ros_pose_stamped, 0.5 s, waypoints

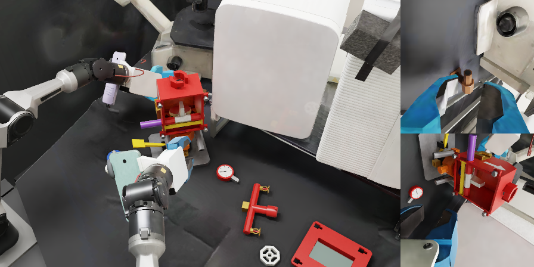R 334 -101 253, 74 33 -58, 36 54 76, 32. L 626 131 74, 73 -29 -62, 68 21 70, 35. Camera -191 -482 1119, 53 34 -78, 54 -84 0
right_pose: {position: {x: 0.3341, y: -0.1014, z: 0.2526}, orientation: {x: 0.346, y: 0.820, z: 0.332, w: 0.313}}
right_gripper: {position: 0.0323}
left_pose: {position: {x: 0.6259, y: 0.1313, z: 0.0735}, orientation: {x: 0.609, y: 0.662, z: 0.158, w: 0.407}}
left_gripper: {position: 0.0351}

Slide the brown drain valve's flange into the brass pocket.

right_pose: {position: {x: 0.3347, y: -0.1019, z: 0.2530}, orientation: {x: 0.345, y: 0.820, z: 0.331, w: 0.314}}
right_gripper: {position: 0.0332}
left_pose: {position: {x: 0.6281, y: 0.1305, z: 0.0745}, orientation: {x: 0.608, y: 0.662, z: 0.159, w: 0.408}}
left_gripper: {position: 0.0359}
